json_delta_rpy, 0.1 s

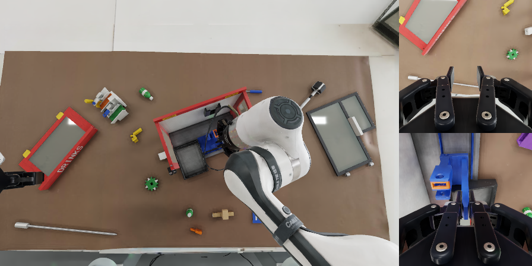R 522 -63 164, -6 25 -97, -94 -33 -2, 11. L 420 417 341, 0 0 -100, 6 -100 0, 38. Camera 451 20 890, 14 -2 -99, 0 -100 2

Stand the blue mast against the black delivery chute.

{"right": {"position": {"x": 0.4, "y": -0.4, "z": 11.2}, "grip": 0.00}, "left": {"grip": 0.43}}
